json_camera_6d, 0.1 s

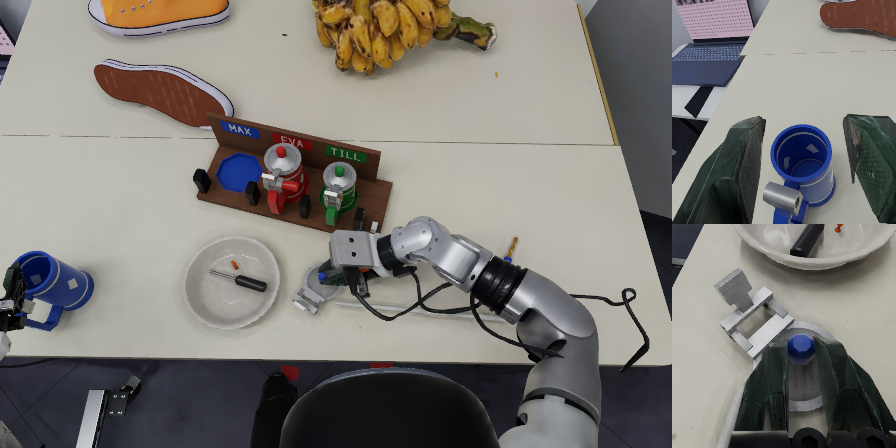R -17 80 663, -81 34 48, -15 -91 40, 15. L -404 56 503, -30 -67 68, 95 -13 29, 43. Camera 678, 0 -39 -92
{"right": {"position": [-0.017, 0.080, 0.663], "rotation": [-0.572, -0.252, -0.780, -0.145, -0.905, 0.399], "gripper": 0.015}, "left": {"position": [-0.404, 0.056, 0.503], "rotation": [0.104, -0.735, -0.670, 0.948, -0.130, 0.290], "gripper": 0.043}}

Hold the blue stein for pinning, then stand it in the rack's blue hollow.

{"right": {"position": [-0.017, 0.080, 0.663], "rotation": [-0.571, -0.252, -0.781, -0.146, -0.905, 0.399], "gripper": 0.000}, "left": {"position": [-0.421, 0.084, 0.505], "rotation": [0.125, -0.752, -0.647, 0.979, -0.010, 0.201], "gripper": 0.042}}
